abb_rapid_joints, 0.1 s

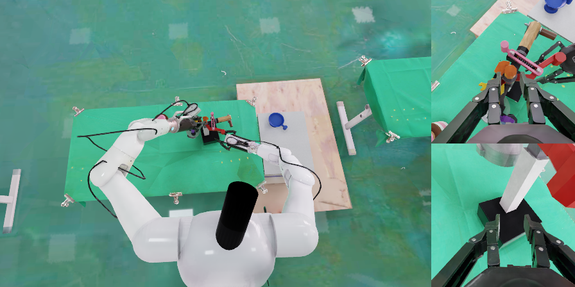R joints 65 -67 -75 27 -17 -44 -54, 516 -1 105, 46 74 -49, 89 -37 28, 38. L joints -91 50 66 -78 94 55 -67, 546 84 271, 40 -51 -76, -77 -64 2, 30. Camera 55 30 1415, 30 -1 -95, -3 -100 0
T_ROB_R: MoveAbsJ [64.5,-66.8,-74.7,26.5,-17.1,-43.6,-53.7], vmax, fine, tool0;
T_ROB_R: g_MoveTo 37.6;
T_ROB_L: MoveAbsJ [-91.1,49.6,65.9,-77.7,93.6,55.0,-67.3], vmax, fine, tool0;
T_ROB_L: g_MoveTo 29.9;

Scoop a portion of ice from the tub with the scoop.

T_ROB_R: g_MoveTo 38.2;
T_ROB_L: MoveAbsJ [-91.1,49.9,66.2,-78.4,95.0,54.7,-67.3], vmax, fine, tool0;
T_ROB_L: g_MoveTo 29.7;
